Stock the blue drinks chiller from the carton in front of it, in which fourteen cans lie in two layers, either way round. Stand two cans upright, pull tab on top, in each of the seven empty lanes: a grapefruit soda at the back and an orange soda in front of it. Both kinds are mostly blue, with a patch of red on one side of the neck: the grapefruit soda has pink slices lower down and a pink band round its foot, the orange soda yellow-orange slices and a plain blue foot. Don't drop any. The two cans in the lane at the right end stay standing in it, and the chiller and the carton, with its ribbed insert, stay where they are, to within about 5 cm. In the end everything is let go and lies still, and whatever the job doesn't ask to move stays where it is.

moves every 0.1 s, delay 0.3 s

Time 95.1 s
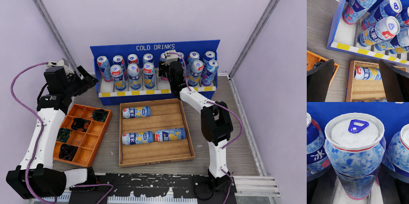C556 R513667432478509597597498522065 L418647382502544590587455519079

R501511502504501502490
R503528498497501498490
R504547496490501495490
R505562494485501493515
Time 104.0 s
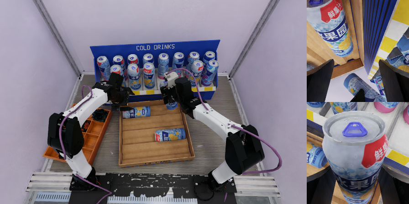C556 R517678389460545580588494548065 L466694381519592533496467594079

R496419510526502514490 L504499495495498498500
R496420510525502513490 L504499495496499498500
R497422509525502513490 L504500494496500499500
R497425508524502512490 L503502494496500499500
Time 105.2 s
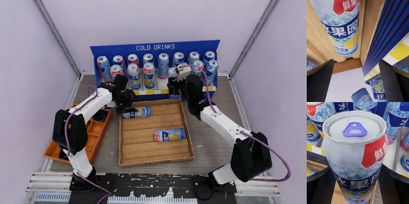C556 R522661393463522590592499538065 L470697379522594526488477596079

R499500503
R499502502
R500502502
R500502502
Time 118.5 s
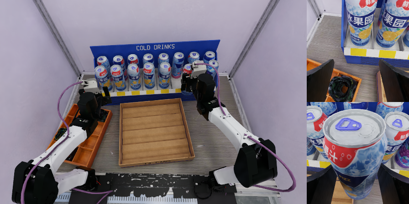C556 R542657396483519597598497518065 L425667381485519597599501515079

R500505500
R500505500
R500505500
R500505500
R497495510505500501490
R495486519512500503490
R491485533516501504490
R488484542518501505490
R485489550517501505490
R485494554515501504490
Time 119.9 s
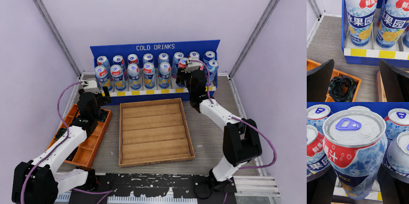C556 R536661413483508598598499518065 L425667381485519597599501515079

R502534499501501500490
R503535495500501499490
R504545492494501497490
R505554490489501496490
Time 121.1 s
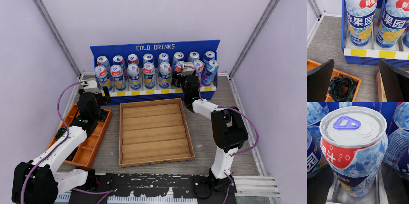C556 R535676418483506598599499517079 L425667381485519597599501515079

R525519430475504491500
R530510431476505492500
R527503439481504494500
R523500448486503496500
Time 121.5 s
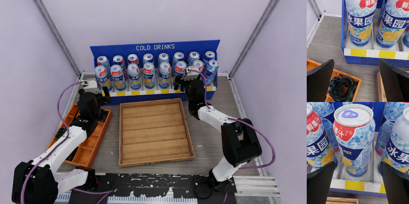C556 R539664404485506599599499515079 L425667381485519597599501515079

R515527466483502495500
R508553482479502493500
R504570493476501492500
R502573496476501492500
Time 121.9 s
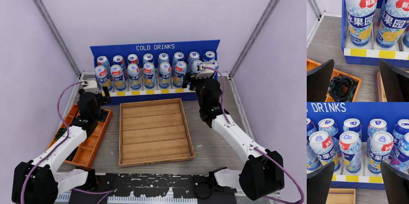C556 R545642390488497599599501512079 L425667381485519597599501515079

R502568496478501492500
R501567496478501492500
R501563496480500493500
R501556494482500494500
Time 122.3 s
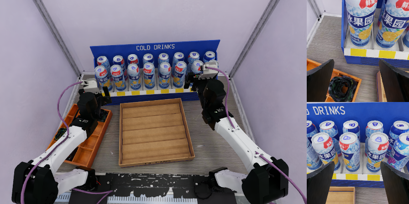C556 R546641388489499599599501511079 L425667381485519597599501515079

R501542493486500495500
R501524494491500497500
R500510497496500498500
R500504498
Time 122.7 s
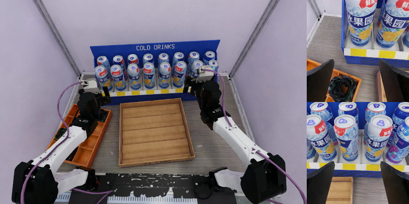C556 R546655387490514599599498510079 L425667381485519597599501515079

hold
hold
R499498500
R499497500
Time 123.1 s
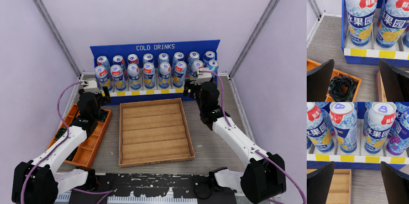C556 R547658386490518598599497510079 L425667381485519597599501515079

R500497500
R500497500
R501497500
R501497500
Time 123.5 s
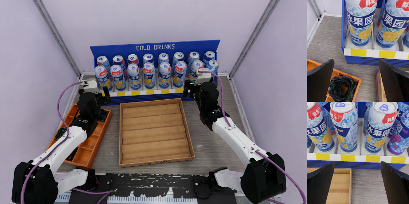C556 R546658386490518598599497511079 L425667381485519597599501515079

R500497500
R500497500
R500497501
R500496501
R500496500
R500497500
R500497500
R500497500
R500498500
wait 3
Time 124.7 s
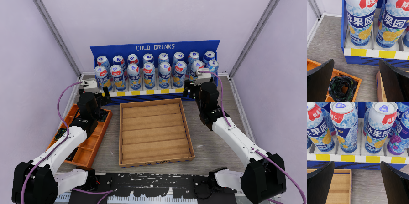C556 R546658386490518598599497510079 L425667381485519597599501515079

done
